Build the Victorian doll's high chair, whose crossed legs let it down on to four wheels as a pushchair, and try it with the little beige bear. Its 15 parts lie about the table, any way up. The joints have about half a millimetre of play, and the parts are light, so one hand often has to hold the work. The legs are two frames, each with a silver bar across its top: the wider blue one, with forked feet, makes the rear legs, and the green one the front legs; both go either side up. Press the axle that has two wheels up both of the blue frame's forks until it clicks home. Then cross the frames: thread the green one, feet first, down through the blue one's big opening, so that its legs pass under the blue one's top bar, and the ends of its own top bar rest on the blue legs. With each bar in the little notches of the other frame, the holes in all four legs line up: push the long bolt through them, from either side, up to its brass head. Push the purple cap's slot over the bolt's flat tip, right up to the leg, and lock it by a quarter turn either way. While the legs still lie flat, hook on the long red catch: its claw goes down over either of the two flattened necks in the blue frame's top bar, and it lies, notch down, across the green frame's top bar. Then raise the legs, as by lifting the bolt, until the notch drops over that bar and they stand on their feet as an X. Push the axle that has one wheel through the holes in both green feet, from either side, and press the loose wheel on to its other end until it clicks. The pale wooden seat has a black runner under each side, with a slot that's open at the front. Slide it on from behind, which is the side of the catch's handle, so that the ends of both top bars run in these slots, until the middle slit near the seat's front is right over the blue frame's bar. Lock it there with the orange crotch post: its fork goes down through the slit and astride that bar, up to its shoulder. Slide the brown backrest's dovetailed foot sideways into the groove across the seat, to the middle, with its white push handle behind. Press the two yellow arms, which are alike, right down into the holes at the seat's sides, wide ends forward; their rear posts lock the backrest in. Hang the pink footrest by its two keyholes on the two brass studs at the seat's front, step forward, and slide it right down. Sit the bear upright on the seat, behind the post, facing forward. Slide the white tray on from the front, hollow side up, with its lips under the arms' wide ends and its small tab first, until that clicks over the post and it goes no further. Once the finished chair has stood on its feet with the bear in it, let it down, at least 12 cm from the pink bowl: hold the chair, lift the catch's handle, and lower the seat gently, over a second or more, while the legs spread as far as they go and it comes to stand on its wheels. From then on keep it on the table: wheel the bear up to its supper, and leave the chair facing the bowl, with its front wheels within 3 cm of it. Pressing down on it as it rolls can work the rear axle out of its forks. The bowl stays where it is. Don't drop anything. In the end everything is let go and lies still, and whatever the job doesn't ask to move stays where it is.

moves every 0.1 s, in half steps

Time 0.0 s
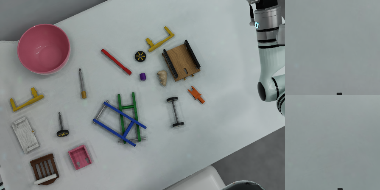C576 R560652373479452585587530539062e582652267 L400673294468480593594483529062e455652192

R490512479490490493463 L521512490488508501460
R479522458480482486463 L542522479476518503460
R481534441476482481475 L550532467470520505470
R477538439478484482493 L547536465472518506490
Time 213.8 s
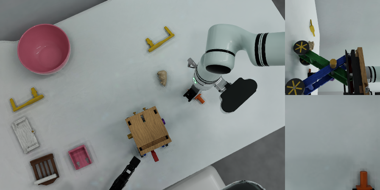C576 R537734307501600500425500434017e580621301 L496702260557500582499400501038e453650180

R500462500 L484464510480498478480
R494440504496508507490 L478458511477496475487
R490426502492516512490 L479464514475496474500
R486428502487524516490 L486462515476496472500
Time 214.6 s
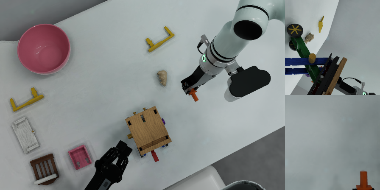C576 R529710305479596484413474459017e593611303 L490686268554507584460414533022e437638168

R467454494480528517490 L488462523478496473500
R466458492478528516490 L490466524477496475500
R463462490477528515490 L491464527478496473500
R462464492477526515490 L493466528478494473500
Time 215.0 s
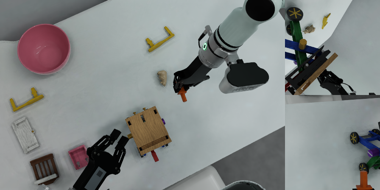C576 R522703303466591476410461479017e596611302 L488680272553510584445429543022e431633168

R460464491475526514490 L493466528478494473500
R457466487472524515490 L494468533478494473500
R455468486472524515490 L494470538478494473500
R454470485471524512490 L499480524488498485500
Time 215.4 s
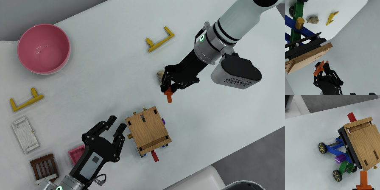C576 R512695300450580466414449506017e596615301 L486674279552514584430451551022e427628172

R452470484470522511490 L500490509
R448470483470522511490
R446470482470520511490
R445474481470518511490
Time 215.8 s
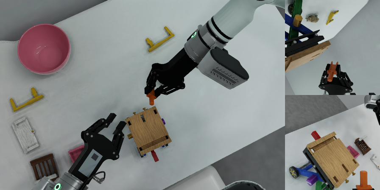C576 R502689297439567458421447530017e593619300 L486673280552514584429451552022e426628172

R448480483473516509490
R459484484481510506490
R468488488484508505490
R471492490487506504490
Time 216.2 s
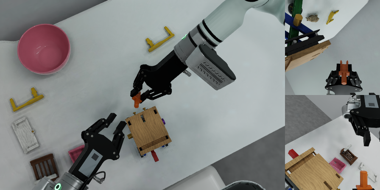C576 R494686294433558454426449544017e589623299 L486673280552514584429452552022e426628172

R473494491489504504490
R478494491492504503490
R481494493495504502490
R485496495495504502490
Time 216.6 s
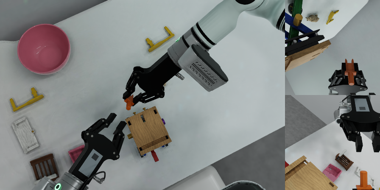C576 R490685292431554453428450548017e587624298 L486673280552514584429452552022e426628172

R485496495495502502490
R484496496495502502490
R485494495495502502490
R492496498
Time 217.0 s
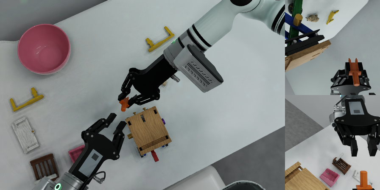C576 R488684291429552452429451551017e585625298 L486673280552514584429452552022e426628172

hold
hold
hold
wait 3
L497514505
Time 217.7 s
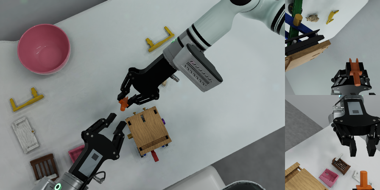C576 R488684291429552452429451551017e585625298 L486673280552514584429452552022e426628173

L494530512501498498500
L505526521
L518512522
L518502522
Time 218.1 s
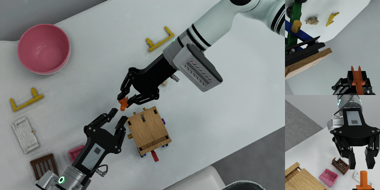C576 R488684291429552452429451551017e585625298 L487677283552513585429452551022e427631176

L511504519
L508502515
L509502513
L505504507
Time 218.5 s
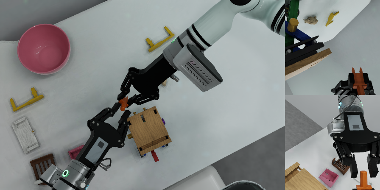C576 R488684291429552452429451551017e585625298 L488677286552513585429452551022e428633178

L507504508
L508504511
L507502513
L504502506
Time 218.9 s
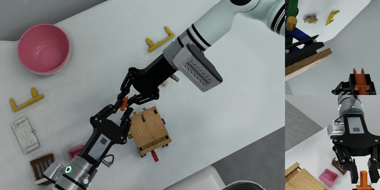C576 R488684291429552452429451551017e585625298 L490678288552513585429452551022e429634180

hold
L502502501500500500479
L502502501500500500479
L502502501500500500489
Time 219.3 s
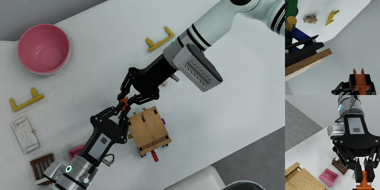C576 R488684291429552452429451551017e585625298 L490678288552513585429452551009e429634180

L500502500500500500492
L500500500500500500492
L500500500500500500492
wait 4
R498500499500500500514
R498500499500500500508
R501500498500500500506
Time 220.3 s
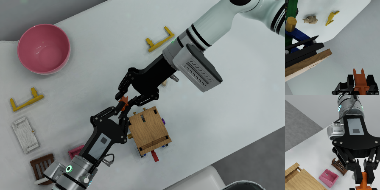C576 R488684291429552452429451551025e585625298 L490678289551513585429452551009e429634180

hold
hold
R501502503
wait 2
R512494508
R521486515
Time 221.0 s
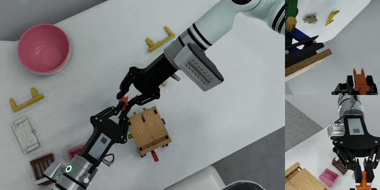C576 R489683292429552452429451551025e586625298 L490678289551513585429452551009e429634180

R533476523498502499500
R538472531498504499500
R518502543500512491500 L507500495490492506492
R496532552498518486500 L513498491478484511492
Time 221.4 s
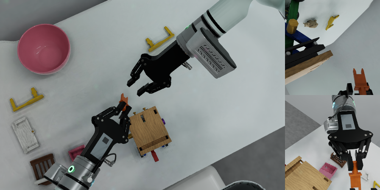C576 R494681298429553455430454555025e589622299 L490679289549517585429451551009e430635178

R490530537501512489500 L514492489484486505492
R480536526500508491500 L511496492484486505492
R469548525499508493500 L510502494479486510492
R469548520499508493500 L513492496483488507492
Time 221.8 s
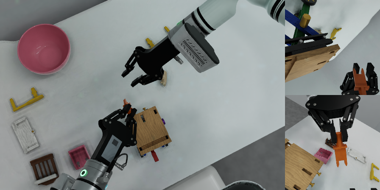C576 R491689306429559461432459561025e581623300 L493678287539532586427453550009e439639168

R483524507 L512510504478492509492
R494504499 L512524513470496511492
L515516519470504511492
L518508522470514510492
